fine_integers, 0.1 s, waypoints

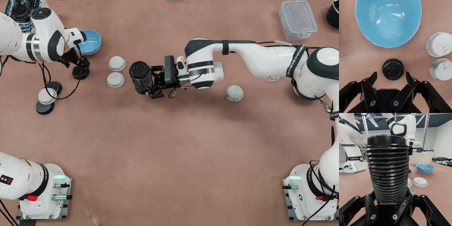R 409 151 80, -1 97 -26, 100 1 0, 84. L 517 464 36, 0 0 -100, -24 -97 0, 89. Camera -97 15 1034, 36 1 -93, 0 -100 -1
40904,15102,7998,-13916,-14051,-10596,8430,51658,46368,3554,-31180,3837,0,8857

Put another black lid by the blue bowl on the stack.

40902,15123,8001,-13787,-14110,-10568,7255,51478,46154,3701,-31201,4132,49,8880
